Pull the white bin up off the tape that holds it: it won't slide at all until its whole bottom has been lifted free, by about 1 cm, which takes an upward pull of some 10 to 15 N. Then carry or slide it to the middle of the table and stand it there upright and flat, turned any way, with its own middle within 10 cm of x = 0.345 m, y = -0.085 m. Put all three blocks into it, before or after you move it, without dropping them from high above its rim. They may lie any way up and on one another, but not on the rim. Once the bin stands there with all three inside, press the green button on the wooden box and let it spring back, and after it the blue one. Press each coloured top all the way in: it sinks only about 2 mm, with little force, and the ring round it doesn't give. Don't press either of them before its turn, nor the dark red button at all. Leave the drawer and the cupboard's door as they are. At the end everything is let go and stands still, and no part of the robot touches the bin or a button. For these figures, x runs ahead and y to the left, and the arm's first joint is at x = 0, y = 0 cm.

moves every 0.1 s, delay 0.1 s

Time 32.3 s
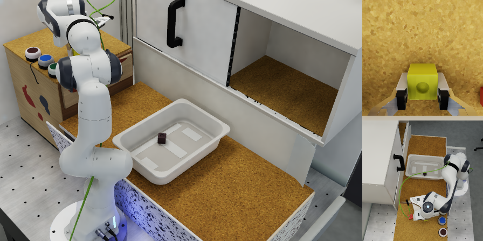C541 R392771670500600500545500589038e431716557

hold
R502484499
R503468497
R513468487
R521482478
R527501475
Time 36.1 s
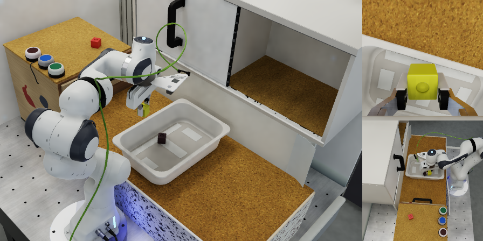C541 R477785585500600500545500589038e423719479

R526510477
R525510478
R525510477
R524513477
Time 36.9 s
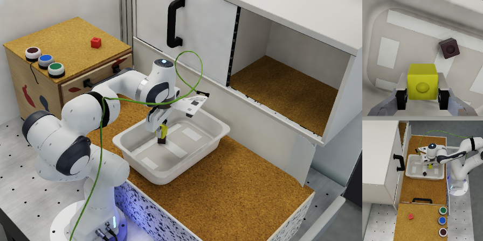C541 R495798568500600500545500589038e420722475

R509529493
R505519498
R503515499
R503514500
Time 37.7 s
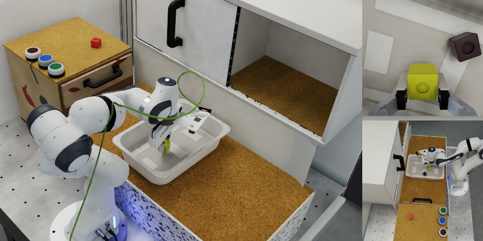C541 R497812566500600500545500589038e422720478

R502508500
R502507499
R502507499
R502508500
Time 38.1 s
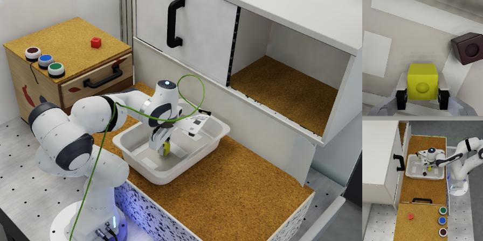C541 R497815566500600500545500589038e422719479

R502507500
R502504500
hold
R502499500
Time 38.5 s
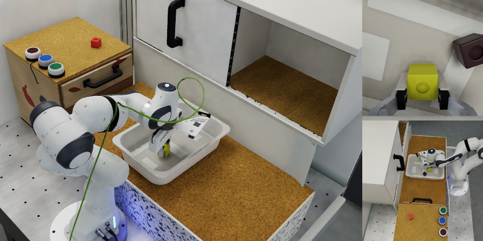C541 R497817566500600500545500589038e423719480

hold
hold
hold
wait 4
R500500500500500500529
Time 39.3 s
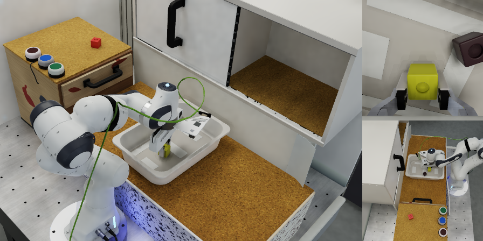C541 R498817566500600500545500589038e423719480

R500500500500500500529
R500499500500500500525
R500498500500500500505
R499483501
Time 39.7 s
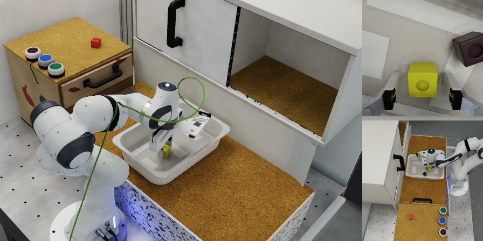C541 R498817566500600500545500589065e423719479

R498468502
R489454513500505501500
R481452522500509502500
R474458534500511502500
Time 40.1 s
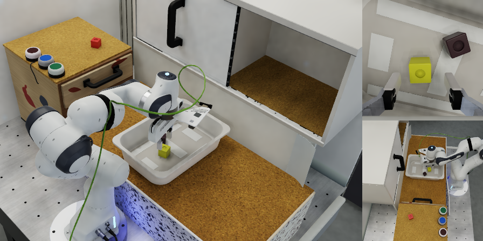C541 R494801570499600500551500586065e422720478

R473463538501513501500
R472466539501514501500
R471466540501514502500
R472464539500513502500
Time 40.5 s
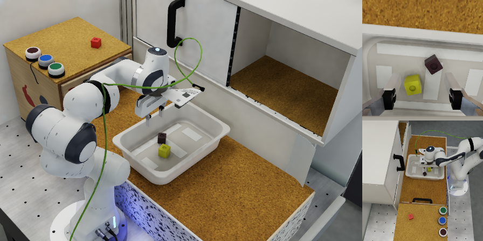C541 R483786587498600503567499574065e424717482

R473465539500513502500
R472465539501514501500
R472464539502514501500
R472466537501513501500
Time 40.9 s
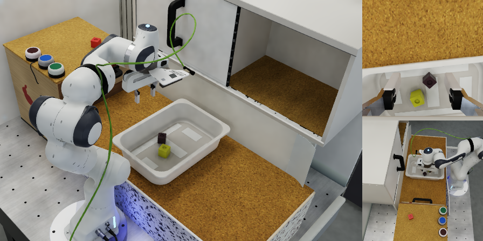C541 R473772603497600505580499560065e426713491

R473468537500513502500
R477475533500511502500
R480480528501510501500
R481486525501509500500
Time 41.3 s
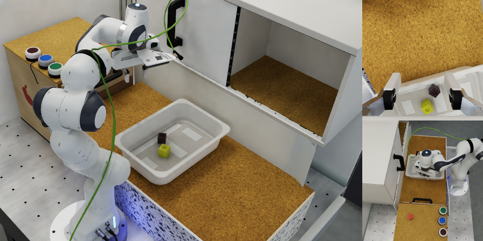C541 R463761617496600507589500545065e427710500

R480488527501509500500
R480492530501509501500
R481495530501510501500
R480497530501510501500
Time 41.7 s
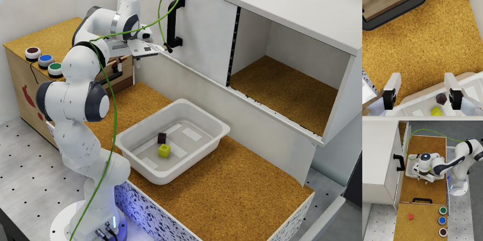C541 R456757629497600509595500533065e428708507

R478498529502509500500
R479499530502509500500
R480501530501510500500
R480500530501509500500
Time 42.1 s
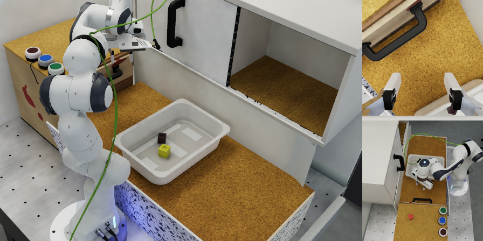C541 R447757641498599511598500519065e430707516

R480500531501509500500
R480499529501509500500
R480499530501509500500
R480499531501510500500
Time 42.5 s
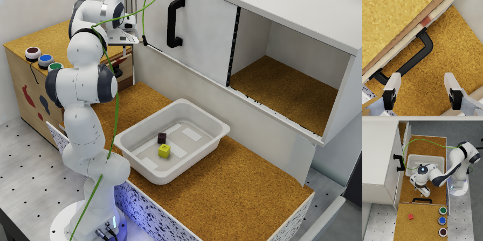C541 R439757653499599513600500506065e432707526

R480500530501510500500
R479500530501509500500
R480499530502509499500
R480499529502509499500
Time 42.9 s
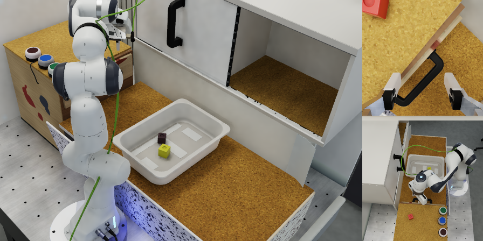C541 R431757666501599515600500492065e435709537

R481499527501508500500
R488499517500505500500
R492499514500504500500
R491498512501505500500
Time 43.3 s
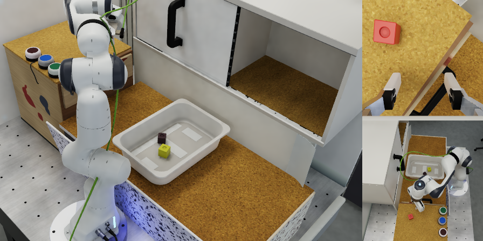C541 R426757674503599515599500483065e437711546

R489499512501504500500
R492500511500503500500
R495499509500503500500
R494498508
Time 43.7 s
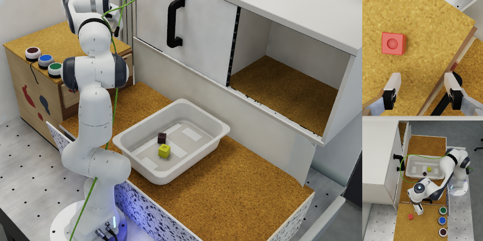C541 R423757679503599516597500478065e438713551

R494499506500502499500
R495499506
R495499506501502500500
R495500506
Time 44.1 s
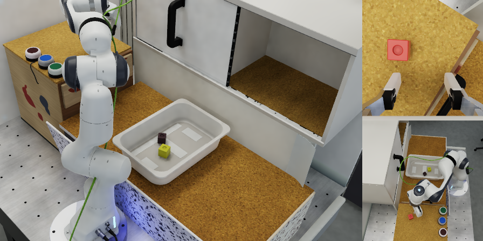C541 R421757681504599516597500475065e438714554

R496499505500502500500
R497499503
R499499502
hold
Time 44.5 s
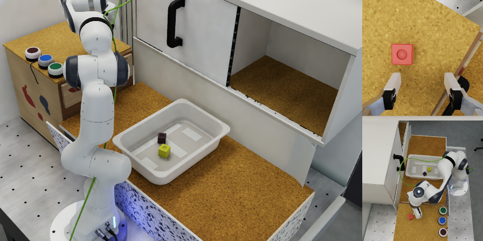C541 R420757683505599516596500473065e438716557

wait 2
R493502510
R487506520
R484511525
R488511522
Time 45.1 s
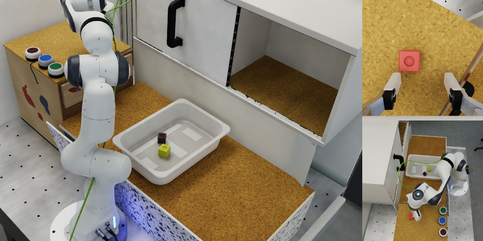C541 R416760689505599516596500474065e438718562

R495503511
R497506504
R498512502
R498513503
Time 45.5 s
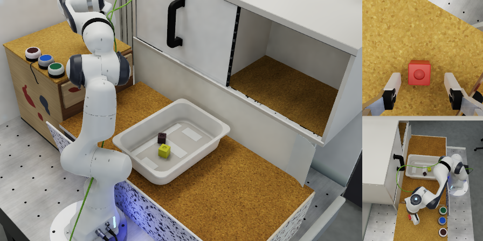C541 R414763692505599516596500474065e438722567

R499510502
R500507500
R500509499
R501507500
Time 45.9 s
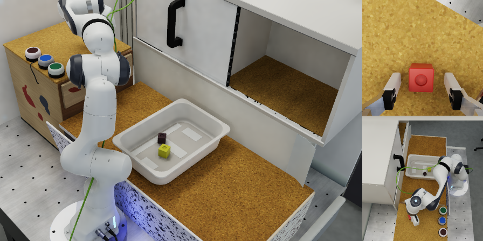C541 R414767693505599516596499474065e438722567

R501505499
R500505499
R499508499
R500506500
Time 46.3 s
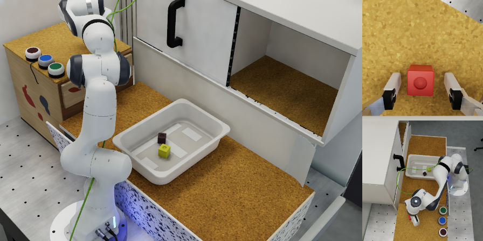C541 R414770693505599516596499474065e438721567

hold
hold
hold
hold
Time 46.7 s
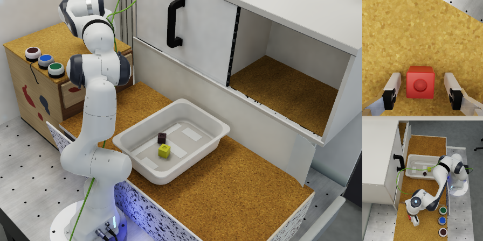C541 R414770693505599516596500473065e438721566

hold
hold
R500500500500500500460
R500500500500500500460
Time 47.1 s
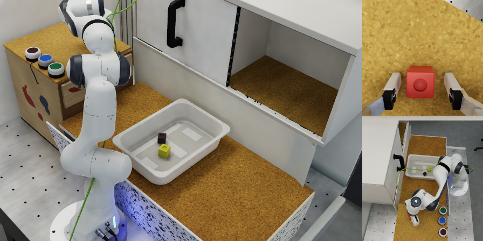C541 R414770693505599516596500473052e438721566

R500500500500500500460
R500500500500500500464
R500500500500500500464
R500500500500500500464
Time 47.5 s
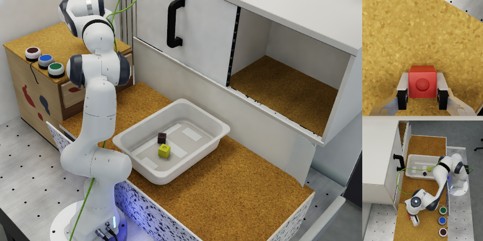C541 R414770693505599516596500473036e438721566

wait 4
R501484498
R502467496
R511468484500498500490
R518482475500496500490
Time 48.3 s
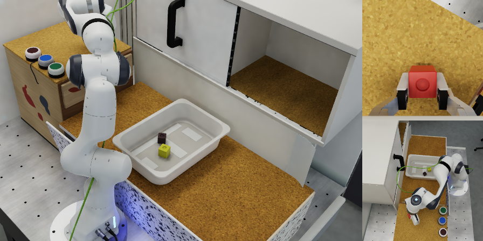C541 R416760689505599517597500475036e438719563

R515500482
R513503483500498500490
R513506479499497500490
R523506471500496500490
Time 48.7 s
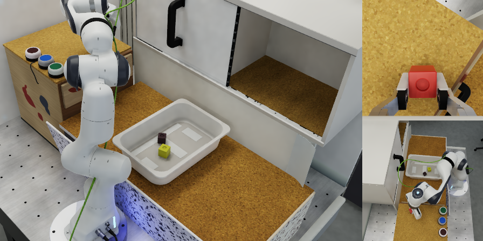C541 R422761682504599516598499479036e438714553

R524504470501496501490
R520506472500496500490
R521508474500496500490
R522507474500496500490
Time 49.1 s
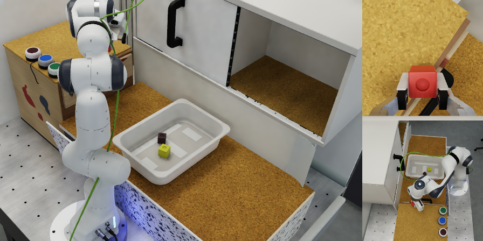C541 R431763670503599516599499484036e436709540

R523507473501496501490
R522507473500496500490
R522508474500496500490
R522508475500496500490
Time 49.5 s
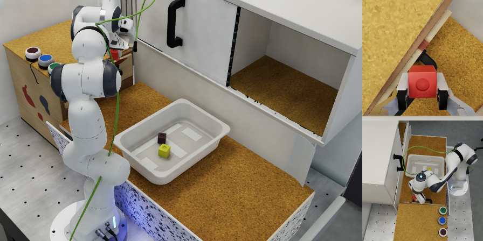C541 R441766659502599517599500490036e433707529

R523507476501496500490
R524508475500496500490
R523508475500496500490
R523509476500496500490
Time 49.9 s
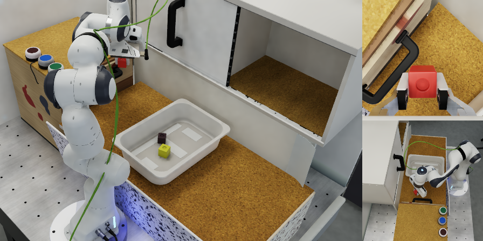C541 R452769647501599517600500496036e430707519

R524509476501496500490
R524509477500496500490
R525509477500496500490
R524509478500496500490
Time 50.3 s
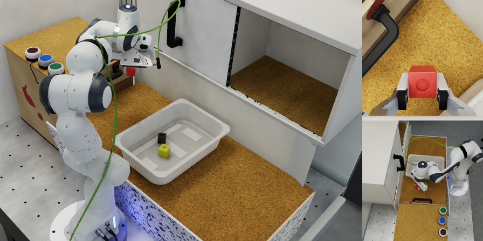C541 R461772638500599517600500501036e428708512

R524510478500496500490
R525510478500496500490
R526510479500496500490
R526510479500496500490
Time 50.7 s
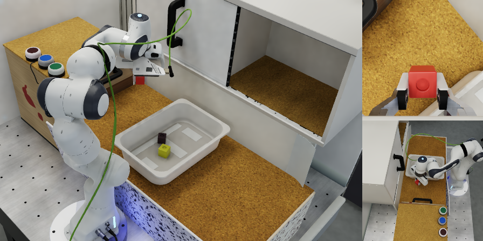C541 R471776629498599517600501506036e427708507

R525510479500496500490
R526511480500496499490
R527511480500496499490
R527512481500496499490
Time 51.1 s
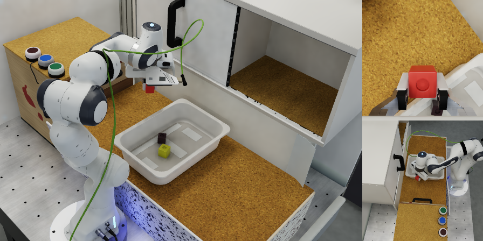C541 R482781620498598517599500512036e427709504

R527511481500496500490
R527511482500496499490
R528511482500496499490
R528512482500496499490
